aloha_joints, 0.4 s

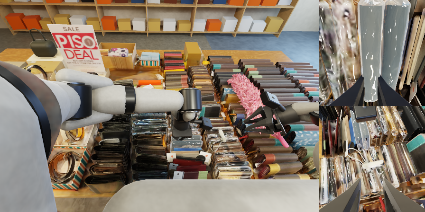R joints 7 116 -14 -124 51 -22 -46, 392 -258 181, 14 73 -67, 98 -18 0, 29. L joints -53 16 -80 -99 14 74 -37, 400 -25 80, -2 -1 -100, -100 -4 2, 15. Torso joints 658. Base. Camera 64 62 626, 68 -1 -73, 0 -100 1
[-0.919, 0.273, -1.393, -1.726, 0.243, 1.287, -0.641, 0.17, 0.124, 2.018, -0.244, -2.162, 0.882, -0.381, -0.797, 0.33, 0.658, 0.000, 0.000, 0.000]

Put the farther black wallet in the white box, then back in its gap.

[-0.919, 0.273, -1.398, -1.728, 0.242, 1.292, -0.640, 0.31, 0.124, 2.018, -0.245, -2.162, 0.883, -0.381, -0.800, 0.33, 0.658, 0.000, 0.000, 0.000]
